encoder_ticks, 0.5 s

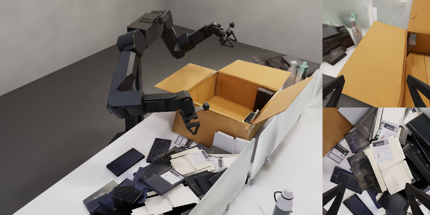R joints -25 58 18 -93 -65 22 88, 522 -398 281, 19 13 -97, 57 -82 0, 99. L joints 8 -37 24 110 43 -6 -71, 543 443 387, 85 0 -53, -1 -100 -1, 99. Torso joints 20. Base. Camera 858 -1614 1249, -31 76 -56, 93 38 0
1769,2704,2254,991,1310,2298,3046,99,2138,1623,2323,3303,2537,1976,1241,99,20,0,0,2048

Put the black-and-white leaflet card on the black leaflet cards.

1769,2704,2254,991,1310,2298,3046,99,2139,1623,2323,3303,2537,1976,1241,99,20,17,7,2048
